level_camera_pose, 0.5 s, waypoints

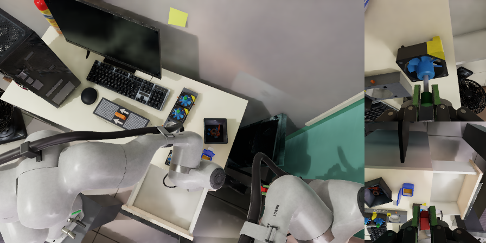R 289 821 4, -24 97 8, -31 0 -95, 12. L -22 1060 139, -41 87 29, -61 -2 -79, 14. Camera 1147, 1 96 29, 100 -1 0
R572705251476597508469500405012 L494765285459587529439498421014

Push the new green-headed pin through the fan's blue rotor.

R572705251476597508469500405000 L495763285460587530439499421000
